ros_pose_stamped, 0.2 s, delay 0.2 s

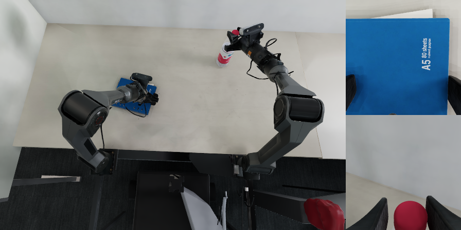R 531 -231 225, 86 41 -31, 43 -90 1, 39. L 311 165 24, 31 5 -95, -22 -97 -12, 98. Camera -41 15 878, 29 0 -96, 3 -100 1
right_pose: {position: {x: 0.5310, y: -0.2305, z: 0.2247}, orientation: {x: -0.788, y: -0.183, z: -0.574, w: 0.126}}
right_gripper: {position: 0.0385}
left_pose: {position: {x: 0.3111, y: 0.1648, z: 0.0243}, orientation: {x: -0.981, y: 0.117, z: -0.151, w: 0.044}}
left_gripper: {position: 0.0985}

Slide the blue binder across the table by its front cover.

right_pose: {position: {x: 0.5302, y: -0.2310, z: 0.2313}, orientation: {x: -0.788, y: -0.182, z: -0.575, w: 0.124}}
right_gripper: {position: 0.0659}
left_pose: {position: {x: 0.3224, y: 0.2266, z: 0.0243}, orientation: {x: -0.982, y: 0.108, z: -0.147, w: 0.044}}
left_gripper: {position: 0.0994}
